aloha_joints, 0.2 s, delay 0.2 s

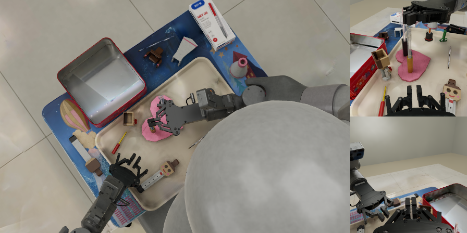R joints -1 25 -53 -61 23 -49 29, 269 28 156, 39 92 2, 92 -39 0, 3. L joints -9 45 81 -62 -31 -47 -14, 227 120 67, 38 -86 -35, -91 -41 0, 9. Camera 107 74 1241, 13 -9 -99, -59 -81 0
[-0.163, 0.782, 1.414, -1.073, -0.547, -0.818, -0.239, 0.13, -0.009, 0.431, -0.927, -1.072, 0.401, -0.848, 0.510, 0.04]

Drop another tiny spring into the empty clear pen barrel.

[-0.163, 0.782, 1.414, -1.073, -0.547, -0.818, -0.239, 0.12, -0.005, 0.424, -0.931, -1.055, 0.413, -0.862, 0.521, 0.25]
